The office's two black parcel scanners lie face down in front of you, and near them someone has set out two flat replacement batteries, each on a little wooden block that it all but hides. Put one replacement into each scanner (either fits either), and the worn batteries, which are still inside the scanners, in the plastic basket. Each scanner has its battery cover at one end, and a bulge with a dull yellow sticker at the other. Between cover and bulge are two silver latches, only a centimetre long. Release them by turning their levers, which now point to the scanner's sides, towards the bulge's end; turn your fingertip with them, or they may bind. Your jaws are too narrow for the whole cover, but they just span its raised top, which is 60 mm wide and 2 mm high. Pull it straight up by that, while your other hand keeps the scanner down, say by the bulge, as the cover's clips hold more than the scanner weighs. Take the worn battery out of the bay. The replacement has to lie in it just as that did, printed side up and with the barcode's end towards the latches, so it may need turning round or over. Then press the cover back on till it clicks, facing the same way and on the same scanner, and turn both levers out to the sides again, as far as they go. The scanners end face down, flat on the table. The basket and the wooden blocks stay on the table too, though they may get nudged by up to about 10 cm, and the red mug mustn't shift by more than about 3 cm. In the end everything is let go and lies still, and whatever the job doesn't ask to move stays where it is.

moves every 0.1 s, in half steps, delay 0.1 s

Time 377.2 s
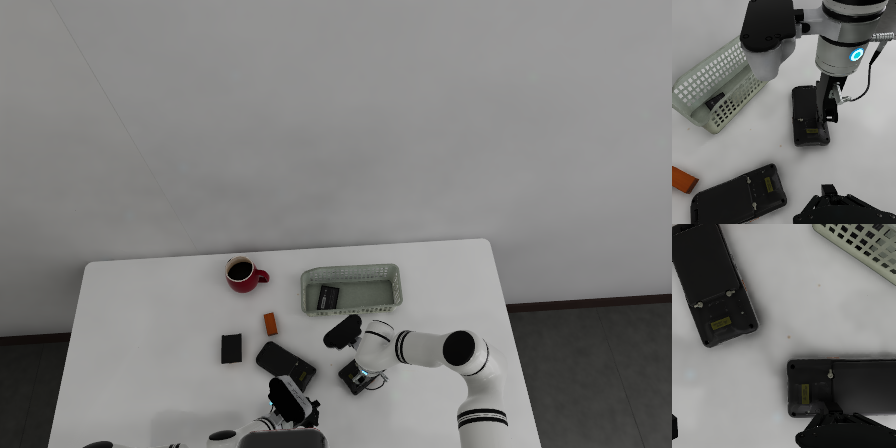C562 R521816307500600499578501563000e556696293 L490801290545582536563500422000e401728252

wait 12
R501504503
R501506503
R501504503503546499500
R501504503503592499500
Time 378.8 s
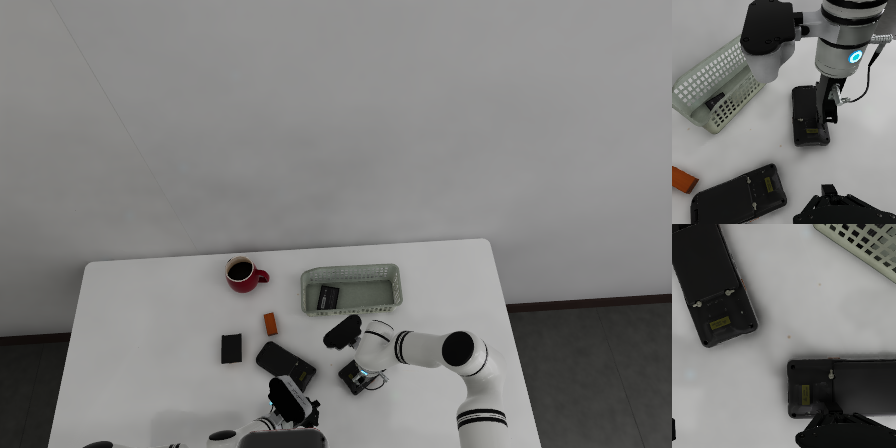C562 R521816307500600499583500555000e556696293 L490801290545582536563500422000e401728252

R501504503502598501500
R503504502500598500500e511514497
R503504502500600500500e514518496
R506506501501602498500
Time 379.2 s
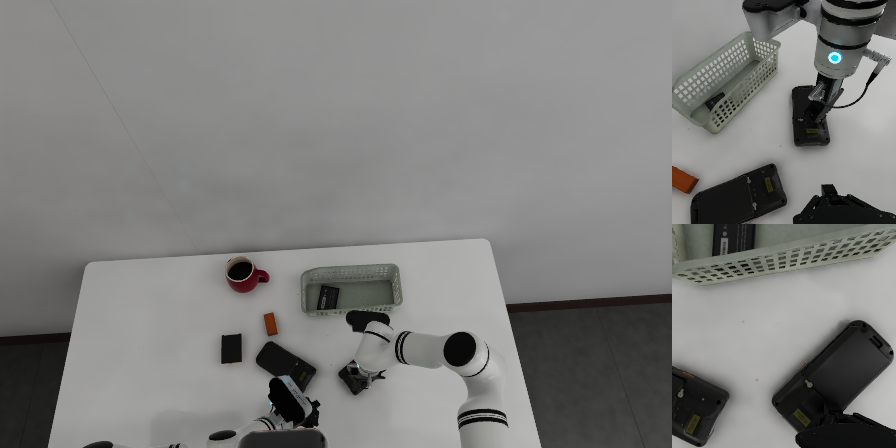C562 R520816308499600500598501481000e556697292 L490801290545582536563500422000e401728252

R506506501501574498500
R507504499501546498500
R507504499501534498500
R507504499499526497500e508514498
